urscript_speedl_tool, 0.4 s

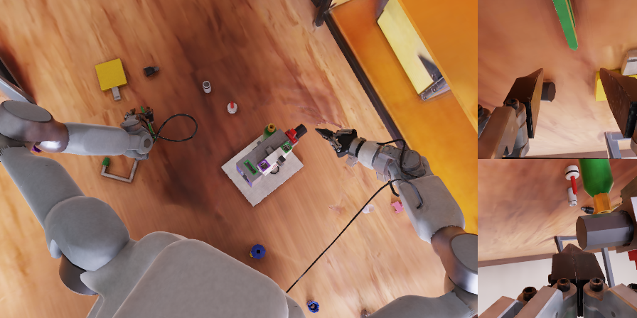R 239 1185 346, -70 49 52, -64 -11 -76, 0. L -341 1347 471, -14 78 61, -98 -5 -17, 43. Camera 1427, 0 98 21, 100 0 0

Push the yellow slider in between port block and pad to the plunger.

speedl(in_tool([0.000, 0.000, 0.000, 0.00, 0.00, 0.00]), a=5) # right
rq_move(255) # right
speedl(in_tool([-0.030, 0.097, 0.064, -0.08, -0.21, -0.15]), a=5) # left
rq_move(146) # left
